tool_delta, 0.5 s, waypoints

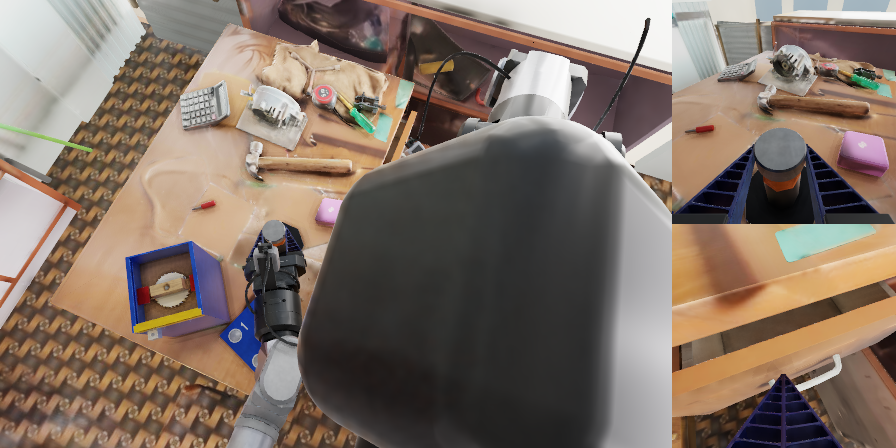R 178 964 481, -57 65 51, 67 0 74, 0. L -133 780 244, -14 25 96, 99 1 14, 50. Camera 889, 0 95 32, 100 0 0

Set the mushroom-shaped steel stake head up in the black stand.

R528485530500501500500 L491499502500500499458
